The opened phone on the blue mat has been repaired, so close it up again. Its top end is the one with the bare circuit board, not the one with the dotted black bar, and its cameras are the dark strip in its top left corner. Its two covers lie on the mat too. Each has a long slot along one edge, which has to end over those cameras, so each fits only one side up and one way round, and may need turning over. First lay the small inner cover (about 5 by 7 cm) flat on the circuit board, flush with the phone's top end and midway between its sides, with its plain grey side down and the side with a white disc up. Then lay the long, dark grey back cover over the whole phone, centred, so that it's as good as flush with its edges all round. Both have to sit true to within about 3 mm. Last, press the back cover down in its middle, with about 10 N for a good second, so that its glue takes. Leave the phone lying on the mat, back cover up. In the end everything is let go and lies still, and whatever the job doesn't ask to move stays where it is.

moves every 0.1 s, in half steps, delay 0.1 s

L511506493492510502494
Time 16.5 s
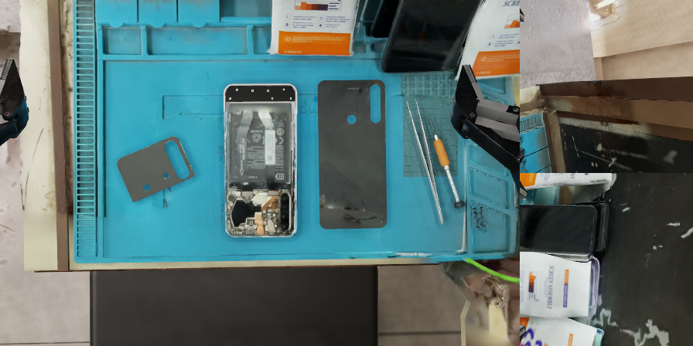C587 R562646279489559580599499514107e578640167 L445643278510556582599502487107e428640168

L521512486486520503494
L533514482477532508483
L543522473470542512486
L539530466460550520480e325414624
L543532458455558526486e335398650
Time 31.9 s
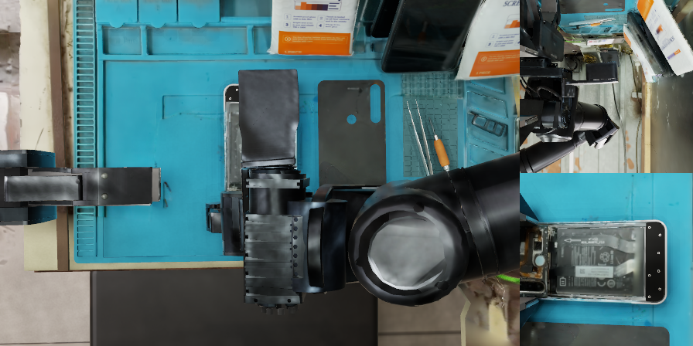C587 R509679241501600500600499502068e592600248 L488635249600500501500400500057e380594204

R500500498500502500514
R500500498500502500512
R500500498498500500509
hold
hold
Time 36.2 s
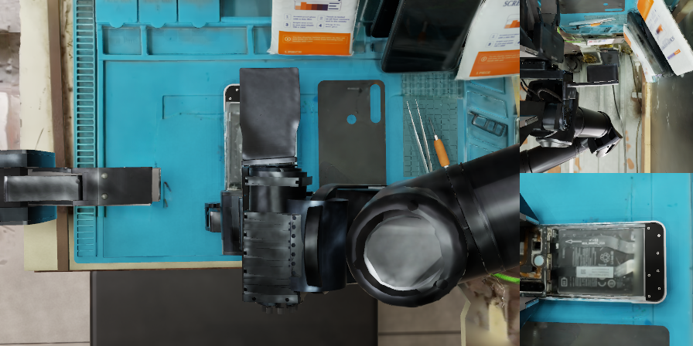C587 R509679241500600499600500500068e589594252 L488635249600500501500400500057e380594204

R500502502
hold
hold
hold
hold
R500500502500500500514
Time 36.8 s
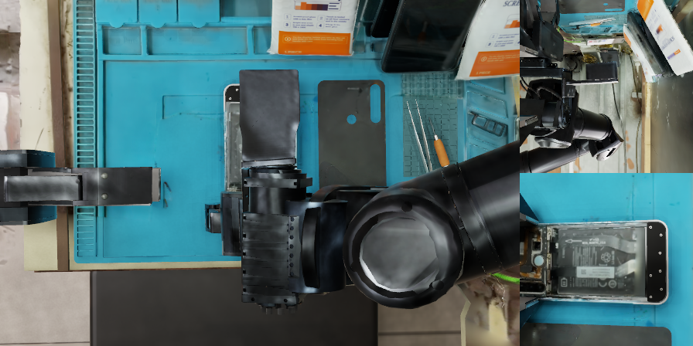C587 R509679241500600500600500501068e588592253 L488635249600500501500400500057e380594204

R500500502500500500512
R500500500500500500508
hold
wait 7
R507480502
R513458503
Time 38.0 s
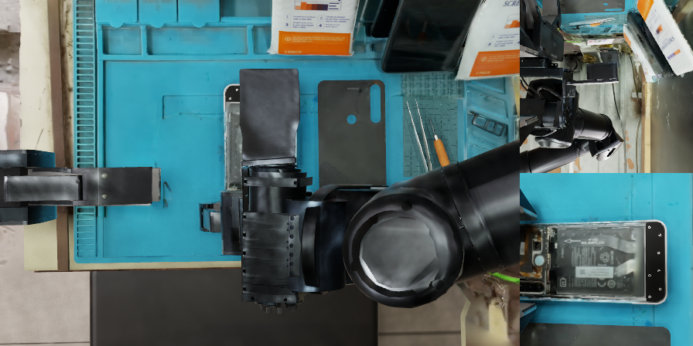C587 R510678241500600499600500501079e590591252 L488635249600500501500400500057e380594204

R532452513
R552458518
R563462521502500500500
R561480522e556456478
R556496519502498500500e546464478
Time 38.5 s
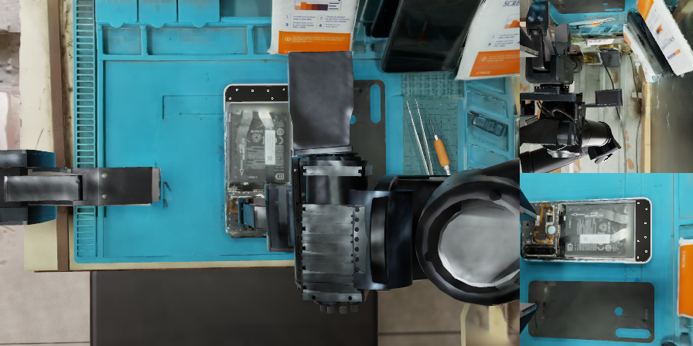C587 R520669243500600499600500502079e600584250 L488635249600500501500400500057e380594204

R551504514
R538504513
R532502511
R525502508
R516508508
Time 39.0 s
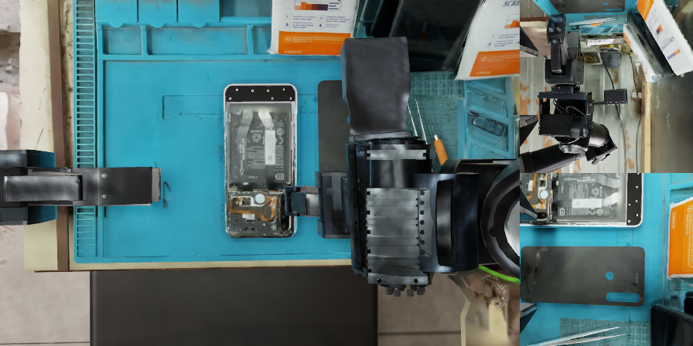C587 R530670246500600500600500503079e608579245 L488635249600500501500400500057e380594204

R512510505
R509512504
R509512502
R511512501500498500500
R511512503
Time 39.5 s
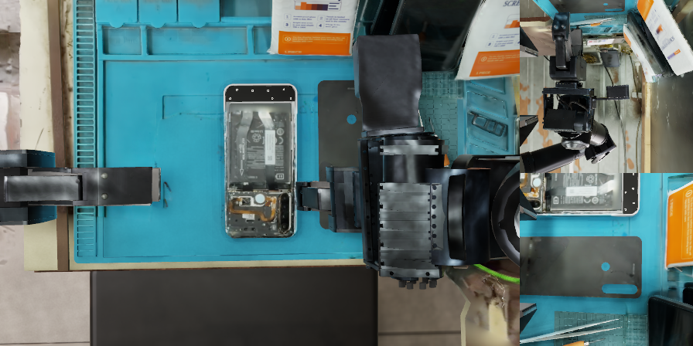C587 R532672247500600500600500503079e609579244 L488635249600500501500400500057e380594204

R509508504
R504504501
hold
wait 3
R500508502500502500505
R499516504500504500505
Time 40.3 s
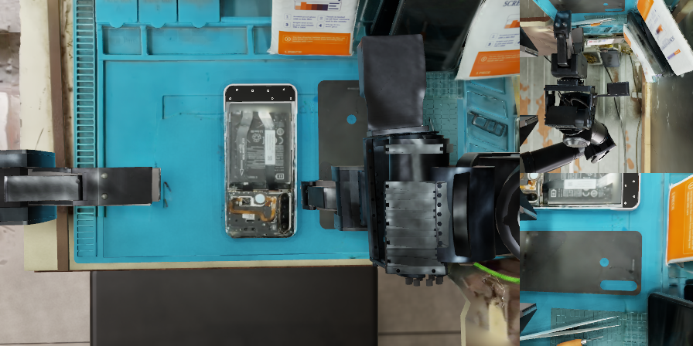C587 R533674247500600500600500503079e610580244 L488635249600500501500400500057e380594204

R500522502
R500522500
R500520500
R500516500
R500512500
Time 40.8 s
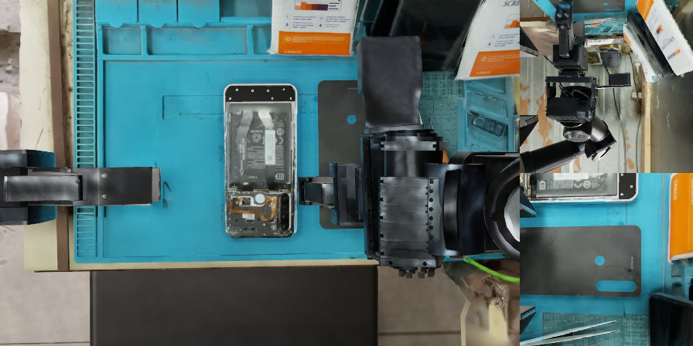C587 R533679248500600500600500502083e609582244 L488635249600500501500400500057e380594204

R500512500
R498514500
R498512500
R500508500
R500506500
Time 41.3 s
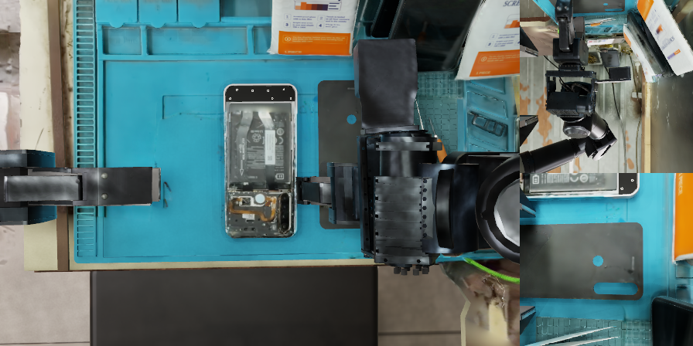C587 R533681248500600500600500502083e608583244 L488635249600500501500400500057e380594204

R500504500500500500494
R500502500500500500494
R498502500500500500488
R498502500500500500488
R500500500500500500488
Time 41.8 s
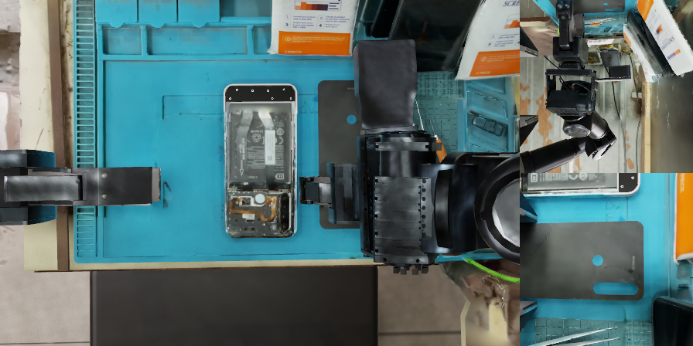C587 R533682248500600500600500502074e608584244 L488635249600500501500400500057e380594204

R500502500500500500488
R502498500500500500490
R502498500500500500494
R500500500500500500494
R500500500500500500494
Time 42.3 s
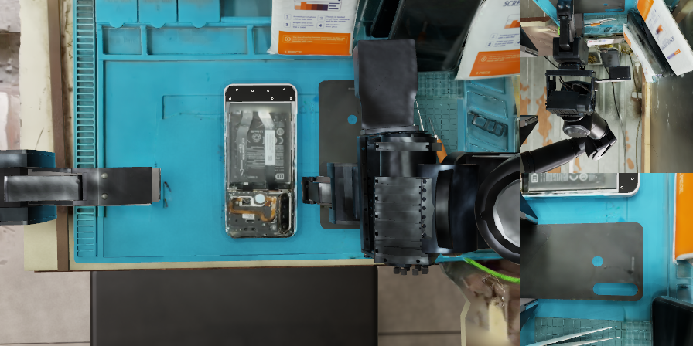C587 R533681248500600500600500502070e608583244 L488635249600500501500400500057e380594204

R500500500500500500504
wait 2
R500500500500500500514
R500500500500500500514
R500500500500500500511
hold
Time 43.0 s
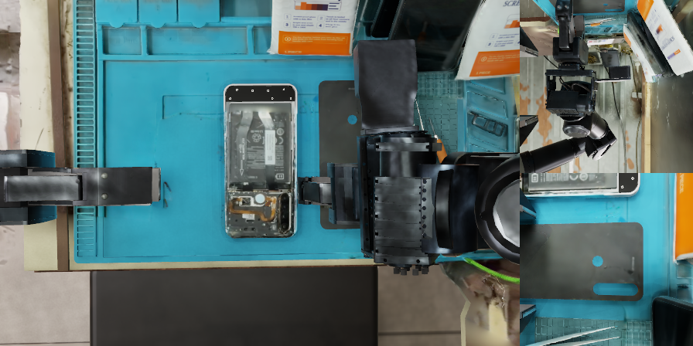C587 R533681248500600500600500502083e608583244 L488635249600500501500400500057e380594204

hold
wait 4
R500484500
R500470500
R499464502
R499468502
